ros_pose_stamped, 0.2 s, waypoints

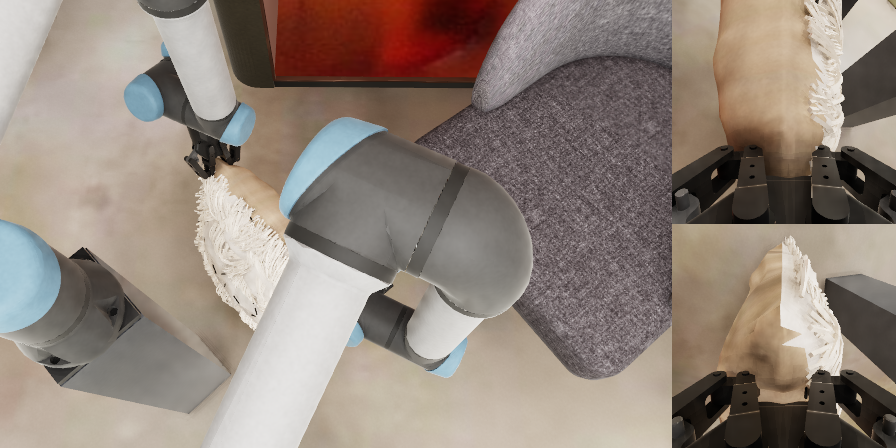R 340 123 421, -25 35 -90, -96 3 28, 15. L 343 430 416, -27 -50 -82, -96 3 29, 16. Camera 149 -129 1577, 24 25 -94, 72 -69 0
right_pose: {position: {x: 0.3398, y: 0.1230, z: 0.4206}, orientation: {x: -0.662, y: 0.717, z: 0.218, w: 0.026}}
right_gripper: {position: 0.0155}
left_pose: {position: {x: 0.3433, y: 0.4301, z: 0.4165}, orientation: {x: 0.692, y: -0.658, z: 0.079, w: 0.285}}
left_gripper: {position: 0.0157}

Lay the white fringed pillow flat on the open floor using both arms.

right_pose: {position: {x: 0.3384, y: 0.1399, z: 0.4194}, orientation: {x: -0.659, y: 0.717, z: 0.228, w: 0.016}}
right_gripper: {position: 0.0000}
left_pose: {position: {x: 0.3453, y: 0.4499, z: 0.4162}, orientation: {x: 0.694, y: -0.656, z: 0.072, w: 0.288}}
left_gripper: {position: 0.0001}
